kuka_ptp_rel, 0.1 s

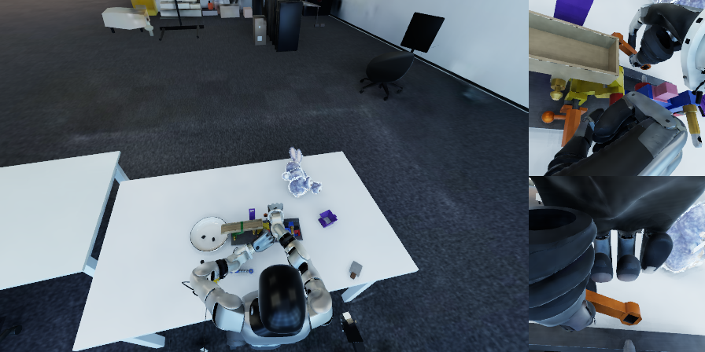R joints -70 -3 41 56 -55 30 39, 446 -27 54, 0 7 -100, -100 -5 0, 9, tips 8 -85 131, 7 -106 130, 13 -77 86, 27 -80 86, 39 -82 70. L joints -48 46 -80 -3 77 26 20, 340 0 67, 73 -31 -61, 5 -86 50, 26, tips 8 73 134, 4 112 133, 10 78 86, 25 81 82, 38 84 71. Camera -129 50 1011, 66 -4 -75, -4 -100 2

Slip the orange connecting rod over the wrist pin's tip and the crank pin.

R: GRIP(0.0)
L: PTP_REL {A1 -0.11, A2 -0.76, A3 0.02, A4 1.25, A5 -0.23, A6 -0.19, A7 0.52}
L: GRIP(24.7)
